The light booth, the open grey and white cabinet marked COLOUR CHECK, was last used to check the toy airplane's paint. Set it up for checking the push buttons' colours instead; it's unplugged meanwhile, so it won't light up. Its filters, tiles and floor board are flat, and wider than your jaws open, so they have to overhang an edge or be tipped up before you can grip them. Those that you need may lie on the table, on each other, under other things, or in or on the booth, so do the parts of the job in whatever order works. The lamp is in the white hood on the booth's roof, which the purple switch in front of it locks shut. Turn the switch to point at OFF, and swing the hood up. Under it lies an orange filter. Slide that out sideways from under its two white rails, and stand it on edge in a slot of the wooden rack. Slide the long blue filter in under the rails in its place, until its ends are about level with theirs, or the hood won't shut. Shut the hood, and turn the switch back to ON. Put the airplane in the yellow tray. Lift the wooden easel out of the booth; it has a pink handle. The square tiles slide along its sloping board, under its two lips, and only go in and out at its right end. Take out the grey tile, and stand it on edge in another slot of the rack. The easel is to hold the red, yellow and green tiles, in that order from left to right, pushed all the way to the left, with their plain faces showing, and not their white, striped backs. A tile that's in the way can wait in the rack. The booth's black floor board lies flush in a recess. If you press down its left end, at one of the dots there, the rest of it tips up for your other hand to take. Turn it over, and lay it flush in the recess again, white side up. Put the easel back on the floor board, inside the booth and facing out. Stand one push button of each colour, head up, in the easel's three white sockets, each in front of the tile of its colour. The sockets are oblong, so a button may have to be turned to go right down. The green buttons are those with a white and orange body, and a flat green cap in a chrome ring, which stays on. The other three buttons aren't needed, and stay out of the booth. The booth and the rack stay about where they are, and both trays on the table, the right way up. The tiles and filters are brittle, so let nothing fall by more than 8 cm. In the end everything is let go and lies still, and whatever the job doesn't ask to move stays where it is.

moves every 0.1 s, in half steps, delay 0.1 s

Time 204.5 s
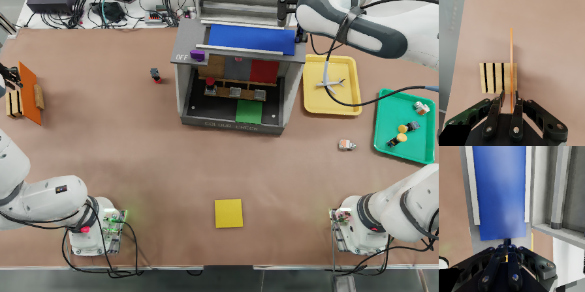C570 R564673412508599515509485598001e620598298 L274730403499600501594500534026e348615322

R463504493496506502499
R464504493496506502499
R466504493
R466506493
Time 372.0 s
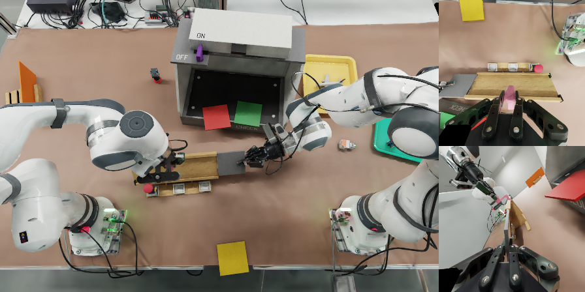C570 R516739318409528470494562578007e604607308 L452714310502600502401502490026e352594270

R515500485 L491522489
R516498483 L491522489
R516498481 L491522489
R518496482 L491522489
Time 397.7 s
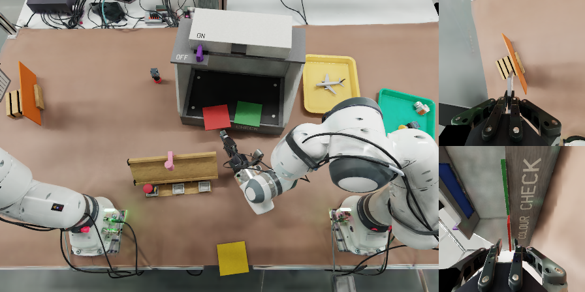C570 R499741352453500588500600500030e572628298 L273701392477597494597523503007e362603309

R506498501 L403556533506464503493
R502496502 L405560534506464503493
R500496502 L407566534506464501493
R500494500 L409570532506464501493
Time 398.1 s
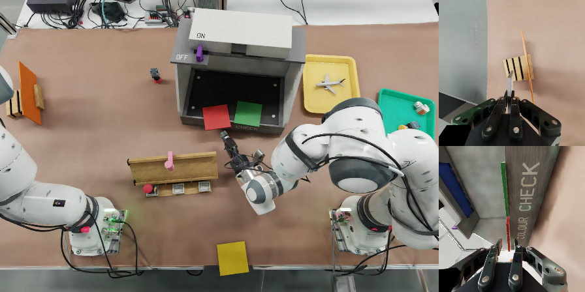C570 R499741352453500588501600500030e572628298 L262708394477597492595524519007e359609319

R500494500 L421576529506470499493
R500494500e505498509 L436576524506476499493e451564554
R500496500e505498509 L456560522504484498493
R500494500 L472554520504492498493
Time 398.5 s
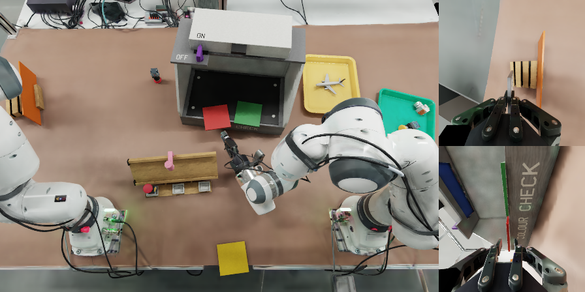C570 R499741352453500588501600500030e572628298 L253718395478597489592525531007e354617327

R500494500 L480546518506496499493
R500496500 L486544517506498499493
R500496502 L487536515506498499493
R500496502 L487536511506498499493
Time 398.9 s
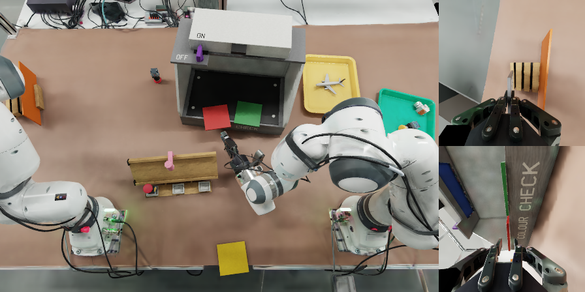C570 R499741352453500588500600500030e572628298 L252723396477597489592525532007e353620330

L487534511506498499493
L487534509508496497493
L487534509506496497493
L487536507506498497493
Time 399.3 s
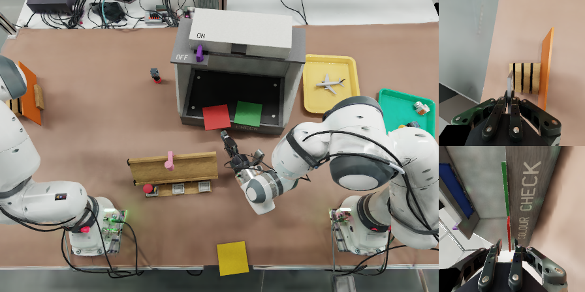C570 R499741352453500588500600500030e573628299 L252726397478597489591525532007e352622331

L487534509506498499493
L489528509506498499493
L489524509506498499493
L489518507506498499493
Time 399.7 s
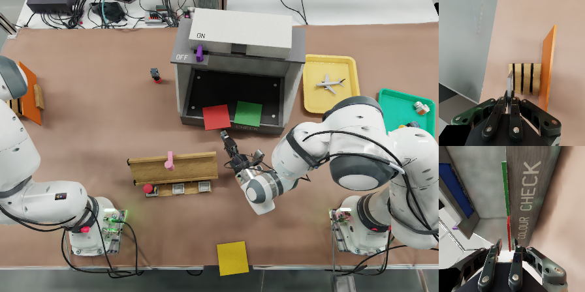C570 R499741352453500588500600500030e573628299 L252728397477597489591525532007e352622332

L489516507506498499493
L489516507506498497493
L489516507506498497493
L490514505506498499493
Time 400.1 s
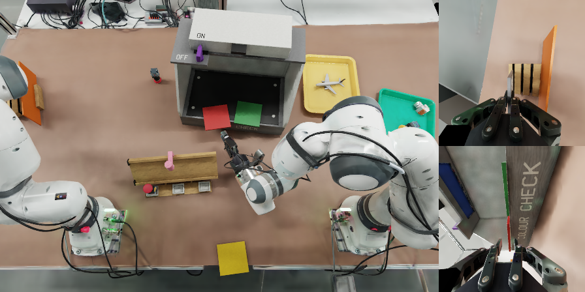C570 R499741352453500588500600500030e573628299 L252729397478597490591524533007e352623332

L491510505
L496504504
L500500504
L502496504
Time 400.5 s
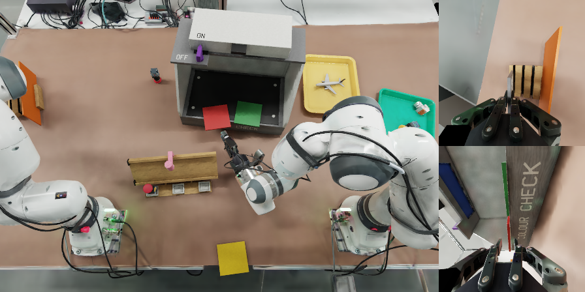C570 R499741352453500588500600500030e573628299 L251730397478597491591523535007e351623332

L500496502
hold
hold
hold
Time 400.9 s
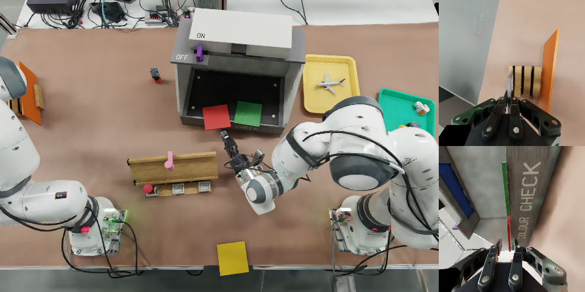C570 R499741352453500588500600500030e573628299 L251730398478597492591523534007e351624332

hold
L502506502502500500493
L501510508506502501493
L501516510508502503493
L501520510508502503493
L504518504506502503493
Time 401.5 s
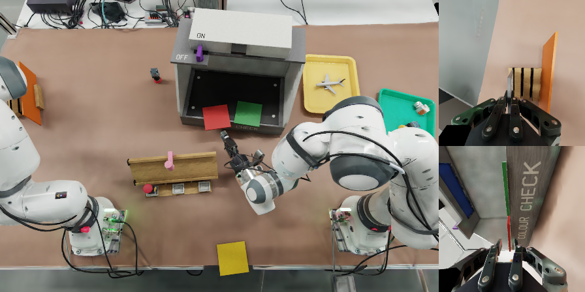C570 R499741352453500588500600500030e573628299 L250731400477597495591523534007e350624332

L504516498
L504516496
L505516494
L505518494
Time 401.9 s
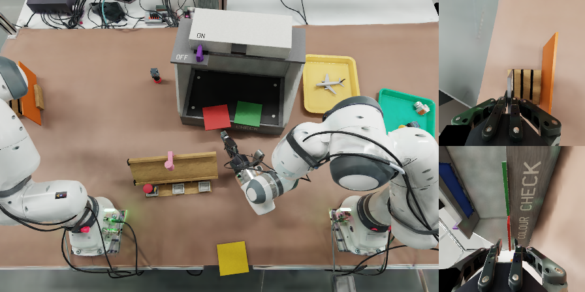C570 R499741352453500588500600500030e573628299 L250733400477597496591523533007e350625333

L505514494
L504510496
L504506496
L504504496
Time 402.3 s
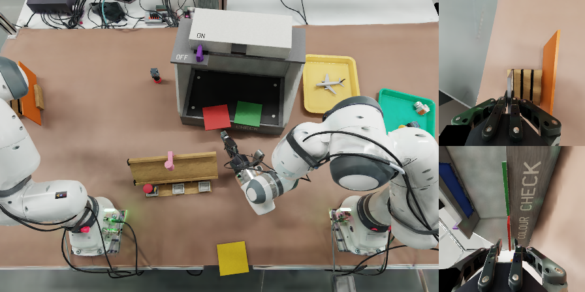C570 R499741352453500588500600500030e573628299 L250734400477597496591523533007e350625333

L504504496
L504504496
L506504497
L506502497
L504500496
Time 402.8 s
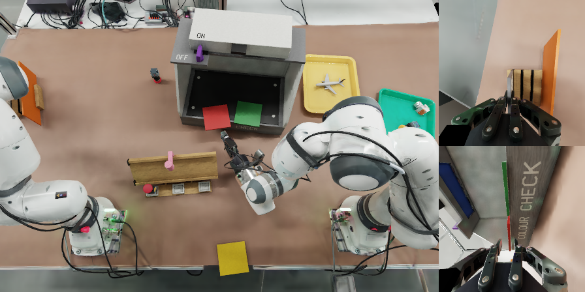C570 R499741352453500588500600500030e573628299 L250735400476597496591524533007e350625333

L504496496
L504494498
L504494500
L504494500
L504496498
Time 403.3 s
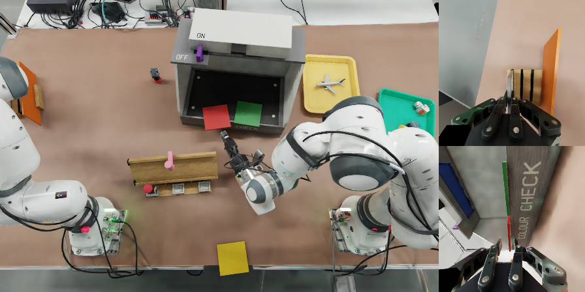C570 R499741352453500588501600500030e573628299 L250735400476597497591523533007e350625333

L504498498
hold
hold
hold
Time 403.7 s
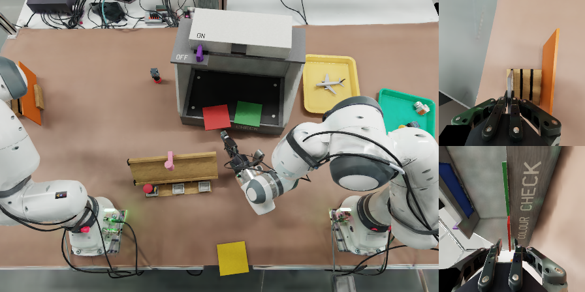C570 R499741352453500588501600500030e573628299 L251734400477597497592523533007e350624332

hold
L504502502
L508502503
L510502503
L514502505
L514502505
L514502505
L508504503501500494493
L504506500503500488493
L498508500506498482493
L494510497506498478493
L492512497506498476493
L490512501506500474493
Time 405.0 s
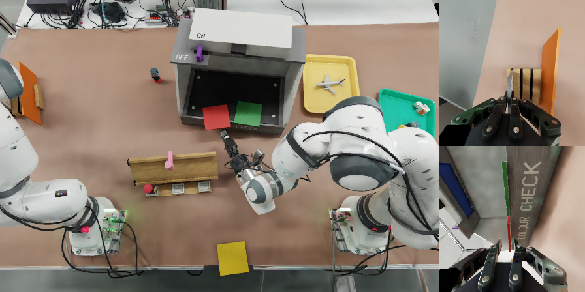C570 R499741352453500588501600500030e573628299 L250735398483599500593516534007e347624331

L488512503506500474493
L486516503506500476493
L490516505504500480493
L491522507501500486493
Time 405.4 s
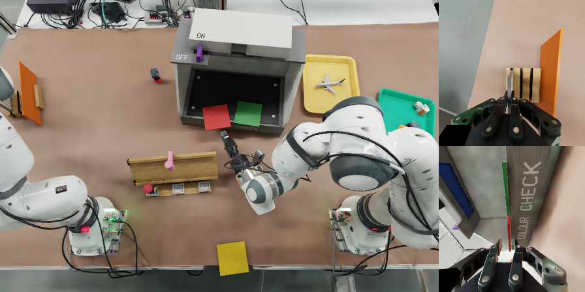C570 R499741352453500588501600500030e573628299 L248735397493600504594505535007e342625329

L491528509501500488493
L493528511499500492493
L495532512499500492493
L495532512499500494493
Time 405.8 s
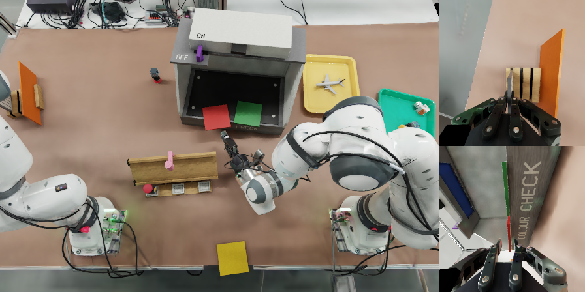C570 R499741352453500588501600500030e573628299 L247737397496600505594502535007e340626329

L495530512
L495524512
L495520512
L495518512
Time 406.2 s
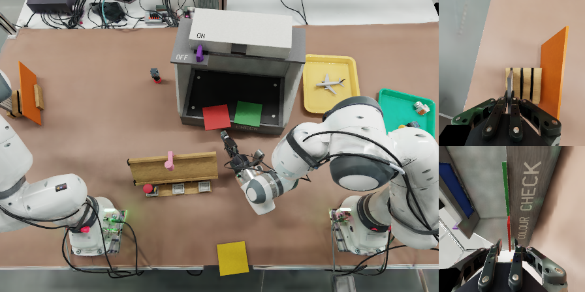C570 R499741352453500588501600500030e573628299 L247738397496600505594502534007e339627329

L495516512
L495516512
L495514510
L497510510
